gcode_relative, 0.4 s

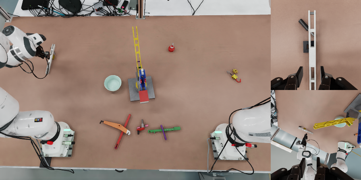R 573 -119 527, -17 80 -58, -84 -43 -34, 27. L 524 692 86, 20 2 -98, -11 -99 -4, 40. Camera -124 9 1060, 38 3 -93, 2 -100 -3

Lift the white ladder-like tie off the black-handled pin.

T1 G91 G1 X-0.2 Y-0.5 Z0.0 A0.0 B0.0 C0.0 S27.6
T2 G91 G1 X12.4 Y0.6 Z-20.6 A-1.0 B-0.3 C-0.2 S39.9
